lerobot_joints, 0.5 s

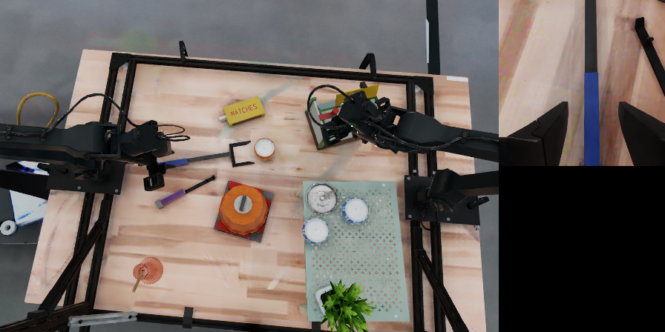R joints -21 75 45 -27 24 32, 179 -187 147, 56 33 -76, -50 86 0, 37. L joints 10 44 15 -28 -2 -3, 42 260 58, 13 -52 -85, -97 -25 0, 36. Camera -200 25 1005, 25 2 -97, 9 -100 1
{"right_j1.pos": -21.0, "right_j2.pos": 74.7, "right_j3.pos": 45.5, "right_j4.pos": -27.0, "right_j5.pos": 23.8, "right_j6.pos": 31.6, "right_grip.pos": 46, "left_j1.pos": 10.3, "left_j2.pos": 43.7, "left_j3.pos": 15.1, "left_j4.pos": -27.6, "left_j5.pos": -2.0, "left_j6.pos": -3.2, "left_grip.pos": 45}

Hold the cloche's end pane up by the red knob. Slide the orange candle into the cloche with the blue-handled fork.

{"right_j1.pos": -22.9, "right_j2.pos": 77.1, "right_j3.pos": 44.5, "right_j4.pos": -23.0, "right_j5.pos": 22.5, "right_j6.pos": 29.5, "right_grip.pos": 45, "left_j1.pos": 10.3, "left_j2.pos": 43.7, "left_j3.pos": 15.1, "left_j4.pos": -27.6, "left_j5.pos": -2.0, "left_j6.pos": -3.2, "left_grip.pos": 45}
